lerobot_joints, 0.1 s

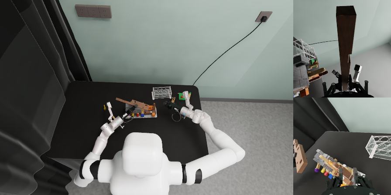R joints 69 65 -93 -88 100 5 28, 529 -168 182, 55 79 -27, 62 -60 -51, 24. L joints 2 24 16 -105 -94 23 -13, 469 57 226, 68 -71 17, -32 -9 94, 14. Camera -137 -11 1309, 53 0 -85, 3 -100 3
{"right_j1.pos": 68.9, "right_j2.pos": 64.9, "right_j3.pos": -93.1, "right_j4.pos": -88.5, "right_j5.pos": 99.9, "right_j6.pos": 5.5, "right_j7.pos": 28.2, "right_grip.pos": 34, "left_j1.pos": 1.8, "left_j2.pos": 24.1, "left_j3.pos": 15.9, "left_j4.pos": -104.6, "left_j5.pos": -93.7, "left_j6.pos": 23.0, "left_j7.pos": -13.0, "left_grip.pos": 19}

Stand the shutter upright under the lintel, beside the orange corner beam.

{"right_j1.pos": 68.1, "right_j2.pos": 65.5, "right_j3.pos": -93.5, "right_j4.pos": -89.4, "right_j5.pos": 99.1, "right_j6.pos": 2.8, "right_j7.pos": 23.2, "right_grip.pos": 35, "left_j1.pos": 5.1, "left_j2.pos": 22.0, "left_j3.pos": 14.8, "left_j4.pos": -108.8, "left_j5.pos": -95.8, "left_j6.pos": 20.1, "left_j7.pos": -7.2, "left_grip.pos": 0}
